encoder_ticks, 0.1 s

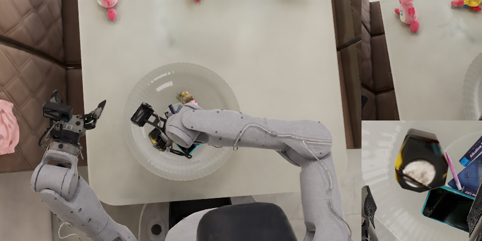R joints -10 -85 3 -85 -5 28 73, 337 130 104, -3 30 -95, 77 -60 -22, 100. L joints 83 -85 -123 -127 50 -32 -62, 456 342 279, 93 -26 -26, -27 -96 1, 121. Camera 291 81 1322, 7 -1 -100, -8 -100 0
1939,1083,2081,1080,1986,2365,2876,100,2994,1086,645,603,2617,1679,1338,121

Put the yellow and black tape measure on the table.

1918,1078,2060,1084,1972,2351,2853,99,2994,1086,645,603,2617,1679,1338,121
